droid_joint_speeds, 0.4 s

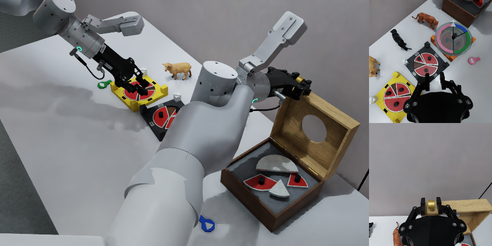R joints 72 26 -74 -65 84 16 -37, 749 -160 230, 94 3 -35, 3 -100 0, 25. L joints -86 55 102 -98 -88 31 3, 531 122 131, 52 -48 -71, -68 -74 1, 22. Camera 203 -529 717, 41 58 -70, 82 -57 0

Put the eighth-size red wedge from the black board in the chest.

[-0.03, 0.10, 0.02, -0.20, 0.03, 0.01, -0.10, 0.57, 0.00, 0.00, 0.00, 0.00, 0.00, 0.00, 0.00, 0.69]
